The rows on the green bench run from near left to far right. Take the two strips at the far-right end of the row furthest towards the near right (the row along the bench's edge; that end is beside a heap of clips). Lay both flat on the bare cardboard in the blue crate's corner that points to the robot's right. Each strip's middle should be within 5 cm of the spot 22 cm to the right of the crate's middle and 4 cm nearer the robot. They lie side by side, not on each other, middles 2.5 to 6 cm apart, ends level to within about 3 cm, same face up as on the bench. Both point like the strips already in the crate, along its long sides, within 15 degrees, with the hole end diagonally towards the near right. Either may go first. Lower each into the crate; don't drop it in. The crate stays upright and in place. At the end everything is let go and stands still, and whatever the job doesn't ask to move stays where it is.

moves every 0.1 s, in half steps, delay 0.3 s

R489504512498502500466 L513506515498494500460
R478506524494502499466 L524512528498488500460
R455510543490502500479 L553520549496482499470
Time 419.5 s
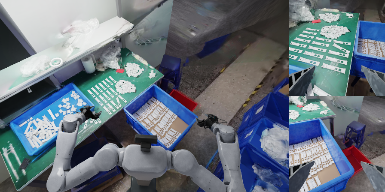C556 R611757377474557578595499533078e615724251 L418757391539557573588502452079e395734269

R444512557488504499500 L566526564494476499489
R428514566484502496500 L584532574492474498500
R423514571484504496500 L586536581492468498500e460432622
R416514573482502496500 L588542583490462500500e463366664
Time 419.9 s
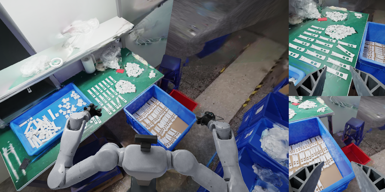C556 R606759383477561576596501528045e618723257 L422760399529558576594500465037e393735275

R416516571480502496500 L588556581485458503500e495300712
R418516572481504494500 L578566573483456504500e550296733
R417518569481506494500 L566562570484456507500e599344723
R413516567479504495500 L566560564486458507500e620416693
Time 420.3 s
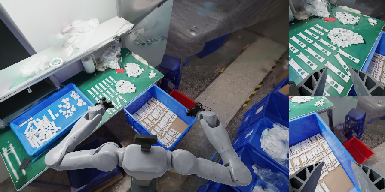C556 R593763397482570569597503522045e625719277 L438766415512560579599494489036e389722299

R412518562477506495500 L565554558488460506500
R411516560475508492500 L555550547489460502500
R405516557475506494500 L550546544490460500500
R402514554475508494500 L541546536490458498500
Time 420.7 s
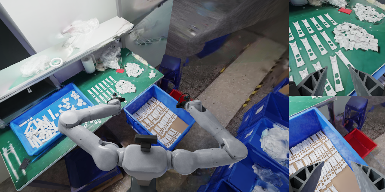C556 R578766410488581558599504515045e624710304 L449777429485568572597495524036e404696338

R401514547471510493500 L534546530490456498500
R408512535473510494500 L524542520490462498500
R418510527475508492500 L517536514492466498500
R439510517483506494500 L511528507496476499500e550518522
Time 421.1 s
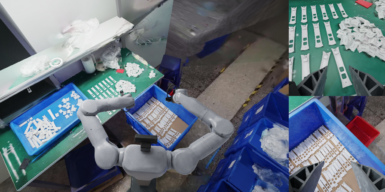C556 R561770420495591541600503505045e612702330 L457786436465573558584498554036e424699357

R453506510491502496500 L509524504498486500500e536512514
R477506503 L502514502
R492502500 L500506500
hold
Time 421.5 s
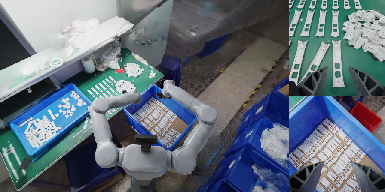C556 R546771424500596526600500498045e596698346 L460793439454576545570500571036e437705364

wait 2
L496512501
L491522502
L494528501
L498528502
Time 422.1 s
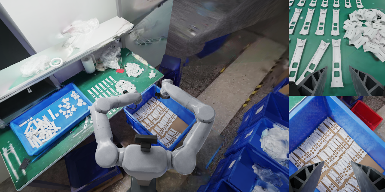C556 R545772424501597526600500499045e594698347 L460794439454576545569500572036e438706364

L500522500
L500514500
L500506502
hold
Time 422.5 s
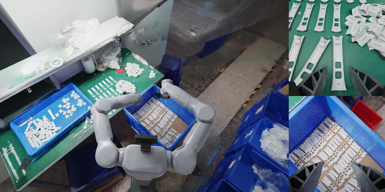C556 R545772424501597526600500499045e594698347 L459799439454577545569500572036e439708365

hold
hold
L502500500500500500464
L502500500500500500464
L500500500500500500478
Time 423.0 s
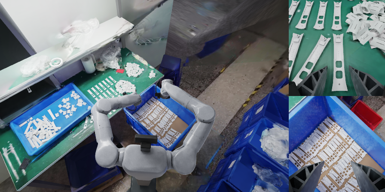C556 R545772424501597526600500499045e594698347 L459800439454577545569500572036e439709365

L500500500500500500483
L500500500500500500483
L500500500500500500483
hold
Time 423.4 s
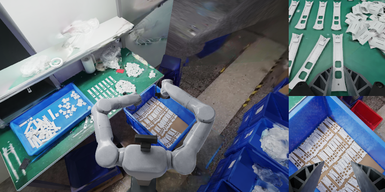C556 R545772424501597526600500499045e594698347 L459800439454576545569500572017e439709365

hold
L505484497
L507468495
L530456486506514501490
L548454478513530505490
L577466460515538505490
Re506514501 L593474449515538505490
Re506516501 L609486445513538507490
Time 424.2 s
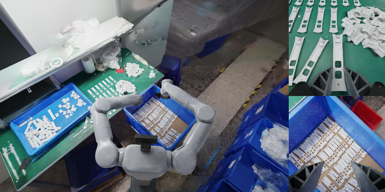C556 R545772424501597526600500499045e594698347 L463794437456574550574499567017e439705364

L610494447511536507490
L612500447511534507490e576476507
L612502449513532507490e589480506
L614502456513534507490
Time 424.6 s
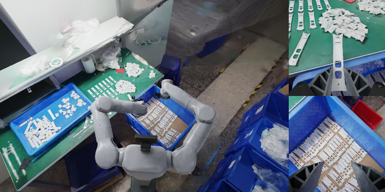C556 R545772424501597526600500498045e594699348 L482790428468566568589496546017e443699364

L614504458511532507490
R490506500 L615506462511532507490
R478510497 L618504467513534507490
R464526498e484526515 L607500481511530505490
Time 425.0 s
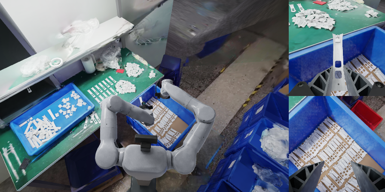C556 R545772424501597526600500499045e594700348 L505790419483559579597496524017e459697365

R457538501e479534520 L595498489509524504490
R462556504 L572494500505512503490e552504487
R474558508 L555494502
R486550507 L530492505
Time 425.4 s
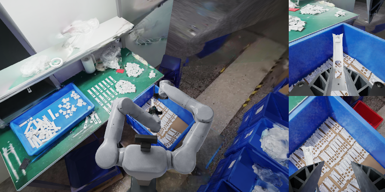C556 R541775424501596527600499498045e592702349 L527790414498552586600499502017e473699364

R492540506 L510496500
R497520503
R498508500
hold
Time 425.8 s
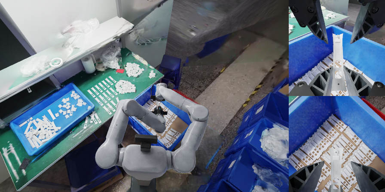C556 R536784426501597526600500499045e589708352 L536789414501550587600500499017e480700362

hold
R496502501500500500460
R494502501500500500460
R494500501500500500469
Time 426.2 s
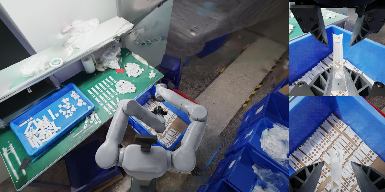C556 R536786426501597526600499499045e588709353 L536789414501550587600500499017e480700362

R498500500500500500483
R498500500500500500483
R498500500500500500483
L502500500500500500514
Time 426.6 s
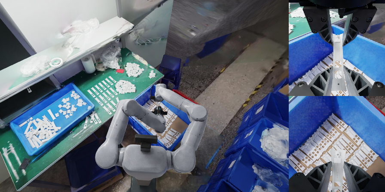C556 R536786426501597526600499499018e588709353 L535789414501550586600500499017e480700362

L502500500500500500513
R505510505 L499492487500500500511
R510522508 L495486478
R528536502497490497490 L467474466
R538546494494480492490 L439466460498496500500
R562554481490470488490 L400470480490488498500
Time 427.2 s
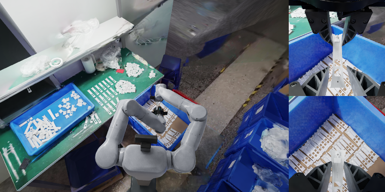C556 R536788428501596526600500499018e588710353 L535788412501550586600500499029e478698362

R573560469487462485490 L375478499484482496500
R586566454485460484490 L360486520486480497500
R590570445485460484490 L360496530488482497500
R596574438485462484490e534492477 L358506538486482497500
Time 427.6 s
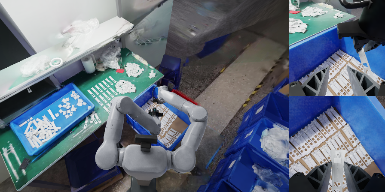C556 R544796425502597522598493518018e590713352 L521783407497554584600499503029e469691362

R596574438485462484490e527482479 L360508540486482497500
R599570444487462483490 L359512544488480497500
R592576447487464485490 L361516544488480497500e389518467
R586588448485464484490 L362524549488480497500e399526465
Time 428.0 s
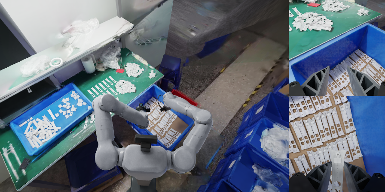C556 R561811415508599514586486548018e597715348 L495783412490562578599498514029e445687360

R582596453485464484490e480502516 L364530549486480497500
R567592466492480490490e478514518 L379536545486480499500
R555582482497494493490 L395538540486478497500
R537566490 L429540525488482497500
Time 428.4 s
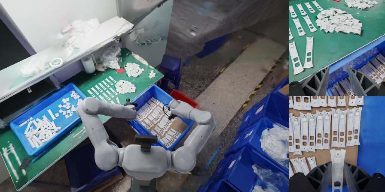C556 R580830403515599508565484574018e599716346 L466788423482570569596498527029e424690354

R525554489 L454540514490486500500
R511526496 L480526506494492501500
R505510497 L495508503
hold
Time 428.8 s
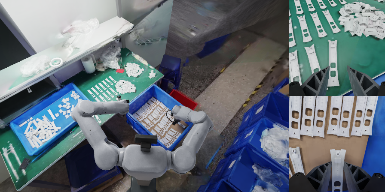C556 R587842402517598508563483576017e596721348 L451794428476576561593499538029e419694352

hold
hold
hold
hold
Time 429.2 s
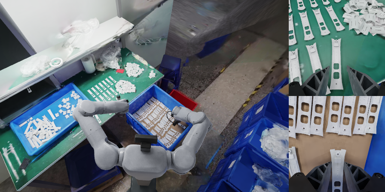C556 R588845401518598508563483576017e595723348 L450796429474577559592500540029e419695353

R502512502 L498514502
R503526503 L498528502500502500500
R502526500 L500526500
R500518498 L498518498
R498508500 L500508500
L498504500
hold
